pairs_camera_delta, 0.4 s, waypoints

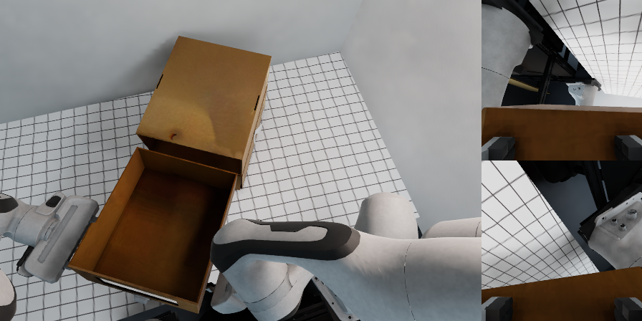R -56 253 716, -69 36 63, -23 71 -66, 78. L -351 205 726, 92 37 12, 24 -79 56, 78. Camera 998, 0 -36 -93

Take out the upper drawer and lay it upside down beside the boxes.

R: position x=-18 y=-8 z=-23 rotation rx=-0.9 ry=-3.4 rz=+2.4 | L: position x=+28 y=+11 z=-9 rotation rx=-2.2 ry=+3.2 rz=+0.4 grip=+1
